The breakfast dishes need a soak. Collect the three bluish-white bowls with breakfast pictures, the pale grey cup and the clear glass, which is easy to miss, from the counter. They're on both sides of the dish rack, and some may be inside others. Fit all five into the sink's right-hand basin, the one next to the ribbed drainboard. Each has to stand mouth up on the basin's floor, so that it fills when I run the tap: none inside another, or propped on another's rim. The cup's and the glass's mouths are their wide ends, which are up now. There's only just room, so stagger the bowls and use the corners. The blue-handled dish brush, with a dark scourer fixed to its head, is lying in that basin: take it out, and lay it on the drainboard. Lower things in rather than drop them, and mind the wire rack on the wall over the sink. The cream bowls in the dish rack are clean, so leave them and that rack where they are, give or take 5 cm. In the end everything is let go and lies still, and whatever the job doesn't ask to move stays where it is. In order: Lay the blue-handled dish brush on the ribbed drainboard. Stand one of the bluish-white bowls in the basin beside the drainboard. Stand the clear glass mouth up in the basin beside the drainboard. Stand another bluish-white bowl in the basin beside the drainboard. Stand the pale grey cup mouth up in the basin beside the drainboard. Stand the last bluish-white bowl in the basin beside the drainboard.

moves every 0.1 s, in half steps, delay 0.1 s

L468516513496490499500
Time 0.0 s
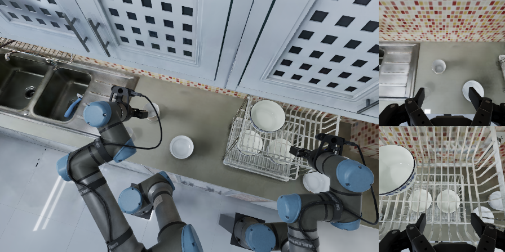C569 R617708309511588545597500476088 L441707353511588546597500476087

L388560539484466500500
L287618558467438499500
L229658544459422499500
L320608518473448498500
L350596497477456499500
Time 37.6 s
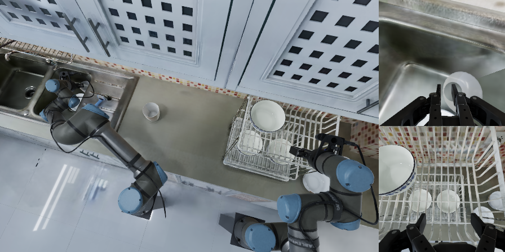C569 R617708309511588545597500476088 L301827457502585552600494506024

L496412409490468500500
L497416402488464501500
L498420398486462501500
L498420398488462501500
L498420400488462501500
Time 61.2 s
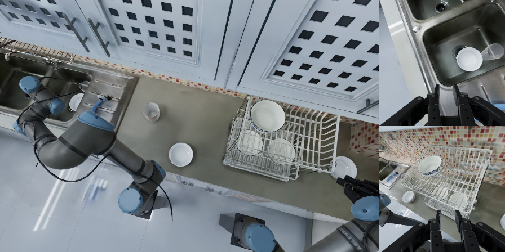C569 R632683278468573560595522524032 L303776390473596510560508580030

L640496567496526499500
L687496577496532499500
L729496580494538499500
L765498568491544498500
L796500551490550500500
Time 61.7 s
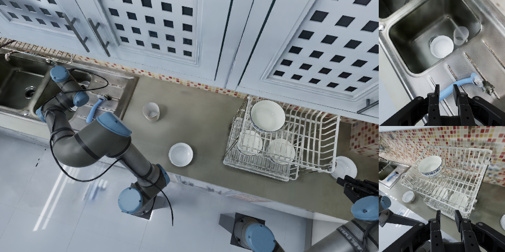C569 R632683278468573560595522524032 L347776406477597513579511561030

L819502523490556500500
L706502505494536501500
L711502484494538501500
L747506457492546502500
L717504462494542501500
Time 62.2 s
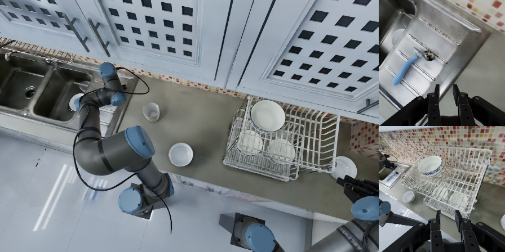C569 R632683278468573560595522524032 L407777407482597514595514527030

L703508436492542502500
L724514403493548504500
L698510413493542504500
L672510396495540503500
L679516366493548504500
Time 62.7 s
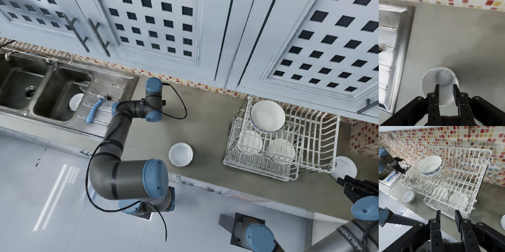C569 R632683278468573560595522524032 L449779390484598514599517496030

L727524304491564506500
L686526297492562508500
L647528293492558508500
L611528301493556508500
L579526314495550507500
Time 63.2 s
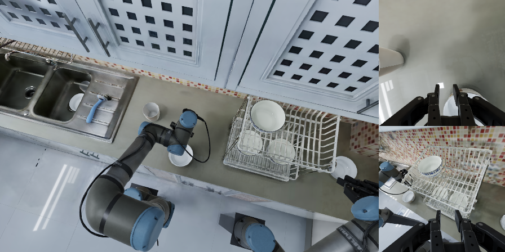C569 R632683278468573560595522524032 L491785344486598514584520449030

L553526334497544507500
L534522359497538507500
L520520387497532505500
L510514418499524504500
L503510450498514502500
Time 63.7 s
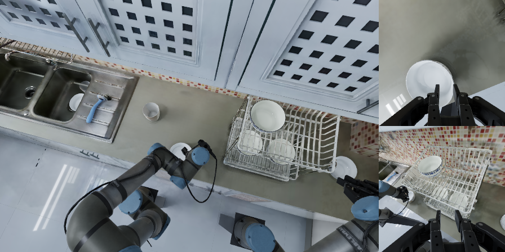C569 R632683278468573560595522524032 L500790313486598516564521427030

L502504479
L499502494
hold
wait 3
L498512500
L495524503
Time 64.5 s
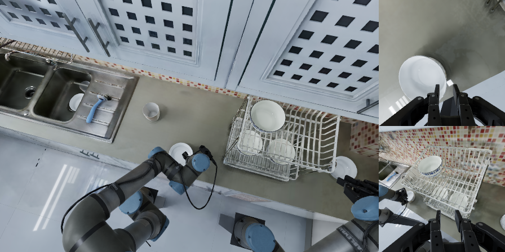C569 R632683278468573560595522524032 L500791310486598517562522425030

L493532504
L493532504
L495522503
L495524505
L495526505
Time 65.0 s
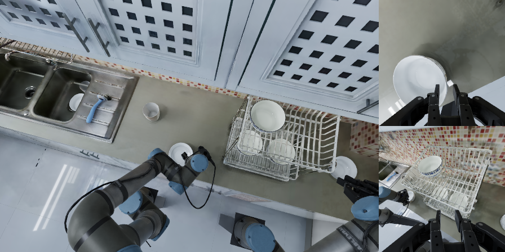C569 R632683278468573560595522524032 L498797311486598517562522425030

L495534505
L497526505
L497522505
L498512502500500500470
L498506500500498500470
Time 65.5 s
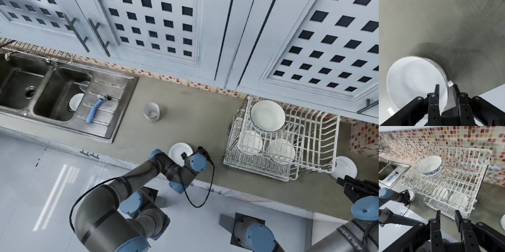C569 R632683278468573560595522524032 L498802312486598517562522425028

L500502500500498500472
L500502500500500500487
hold
hold
L491480504500502500500
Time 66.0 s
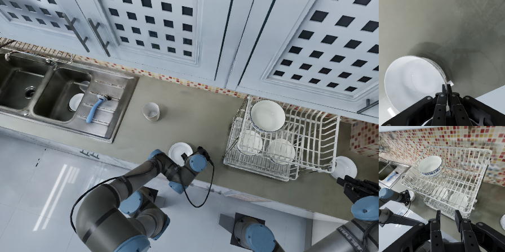C569 R632683278468573560595522524032 L498802312486598517562522425004

L484458510500506500496
L459436528500518500496
L440434542500528500496
L423432550500534500496
L421434548500534502496
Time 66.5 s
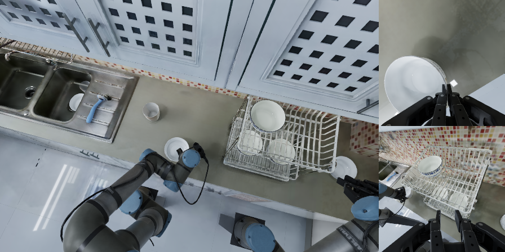C569 R632683278468573560595522524032 L487790318488598518550521416004

L422434546500532502496
L424436546500532502496
L439446540500526500496
L452456533500522500496
L475476518500512500496
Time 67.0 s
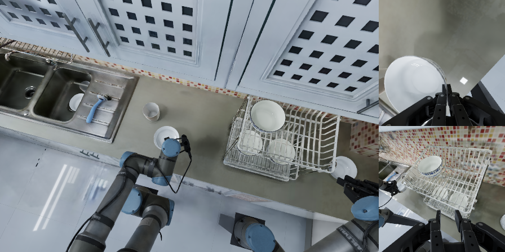C569 R632683278468573560595522524032 L472777327492598520530521407004

L492488508
hold
hold
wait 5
L494496512500496500496
L479484546500490500496
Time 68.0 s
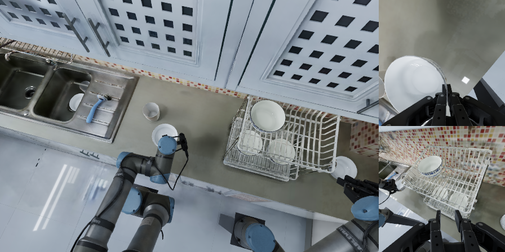C569 R632683278468573560595522524032 L471776329492598520528522406004

L454470596500480500496
L420462645500470500496
L379460683500460500496
L329466706500454500496
L276478716500450502496
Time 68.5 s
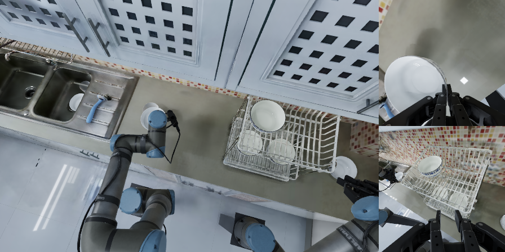C569 R632683278468573560595522524032 L449768362487598518550522416004

L342492636498466500496
L310506624498464500496
L252520621498458500496
L278518605500464502496
L268532570498466500496
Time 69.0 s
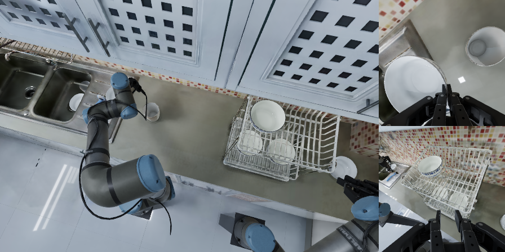C569 R632683278468573560595522524032 L397769395481597512574522437004

L229548552500462500496
L257544542500466500496
L281550510500470500496
L268556488498470500496
L296550486498474500496
